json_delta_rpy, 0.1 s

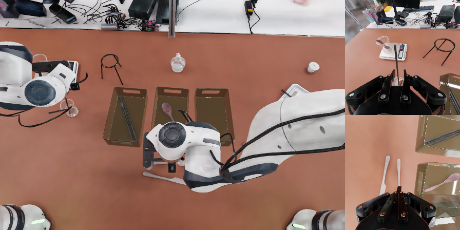R 246 -7 72, 11 -1 -99, 99 3 11, 0. L 508 442 163, 56 27 -78, 26 -95 -14, 31. Camera -5 5 961, 45 -1 -89, 1 -100 2

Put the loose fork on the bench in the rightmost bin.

{"right": {"position": {"x": -0.5, "y": -0.6, "z": -1.0}, "rotation": {"roll": 0.1, "pitch": -0.1, "yaw": 0.1}, "grip": 0.01}, "left": {"position": {"x": 0.0, "y": -0.3, "z": -0.1}}}
